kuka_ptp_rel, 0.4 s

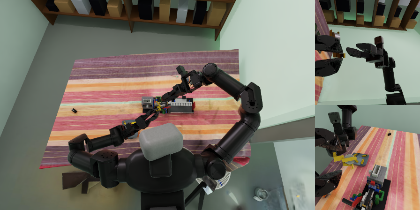R joints 68 -135 -65 -87 -165 64 -15, 390 -49 340, -18 67 -72, 19 -69 -70, 48. L joints -33 60 -90 -113 32 -45 14, 330 -4 310, 51 -83 25, -85 -52 2, 11. Camera 66 0 1286, 30 0 -96, -5 -100 -2

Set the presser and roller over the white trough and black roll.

R: PTP_REL {A1 -1.25, A2 -0.43, A3 1.71, A4 -0.19, A5 0.34, A6 -0.34, A7 1.54}
R: GRIP(49.2)
L: GRIP(0.0)
